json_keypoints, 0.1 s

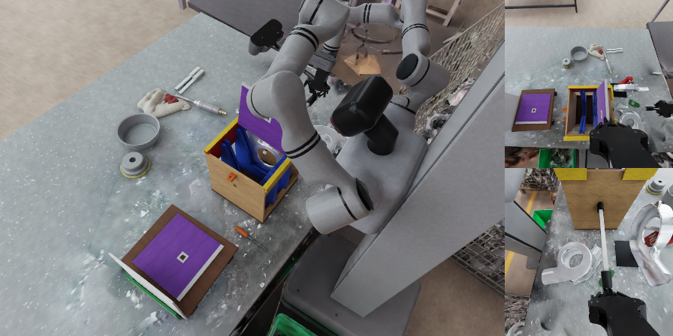R 310 -343 141, 1 26 -97, 100 -4 0, 6. L 301 6 409, 30 -1 -95, -5 -100 0, 4. Camera -27 595 1090, 31 -46 -83, -83 -56 0
{"right": {"points": [309.0, -374.8, 257.3, 297.2, -342.9, 141.4, 323.5, -344.1, 141.4]}, "left": {"points": [265.7, 7.8, 524.0, 300.7, -5.8, 409.4, 301.9, 18.2, 409.4]}}

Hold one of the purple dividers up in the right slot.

{"right": {"points": [309.0, -374.9, 257.1, 297.2, -343.0, 141.3, 323.5, -344.2, 141.3]}, "left": {"points": [272.7, 8.8, 518.1, 304.2, -2.9, 402.4, 305.2, 17.1, 402.4]}}
